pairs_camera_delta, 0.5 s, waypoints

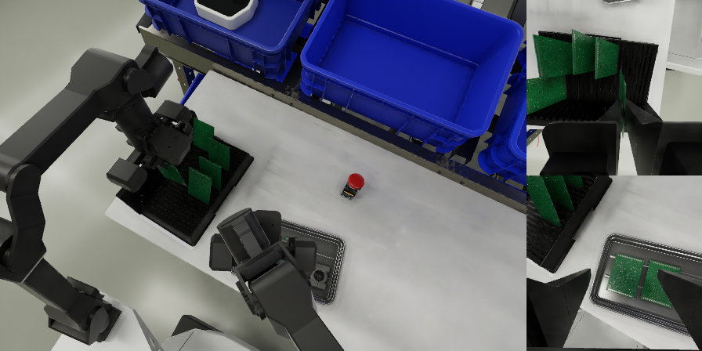R -4 135 671, -6 -9 99, 100 6 6, 78. L -199 -23 678, 9 50 86, -44 80 -42, 1. Camera 770, 1 -39 -92

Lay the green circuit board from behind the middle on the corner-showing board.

R: position x=-3 y=-29 z=-56 rotation rx=+24.6 ry=-10.7 rz=-19.5 grip=-1 | L: position x=+66 y=+20 z=-65 rotation rx=-3.7 ry=-2.4 rz=-26.2 grip=-1
